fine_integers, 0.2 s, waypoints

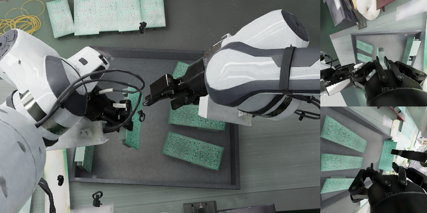R 546 -19 138, 3 65 -76, -8 76 65, 72. L 508 69 127, -7 -46 -88, 16 87 -47, 24. Camera 148 37 959, 43 -6 -90, -13 -99 0
54601,-1875,13819,-1040,28867,10703,7162,50841,6944,12725,-2641,-30052,7455,2396

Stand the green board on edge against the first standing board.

53764,-2891,13431,-3175,29307,9407,7202,50168,8797,12855,-2689,-30640,4872,1
